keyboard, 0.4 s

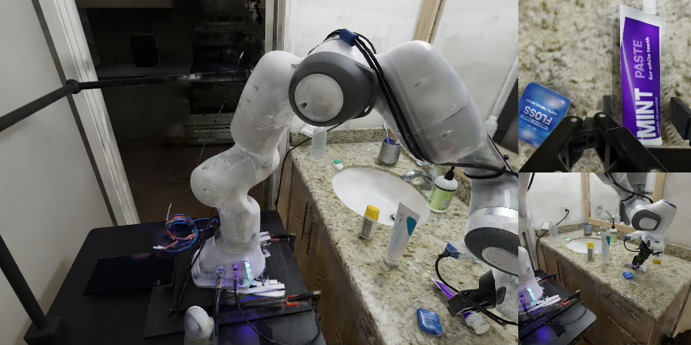R 482 606 384, -4 95 29, 99 -1 14, 58. Camera 625, 0 52 86, 100 0 0

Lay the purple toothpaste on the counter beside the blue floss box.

> d2 r56 s14 x1
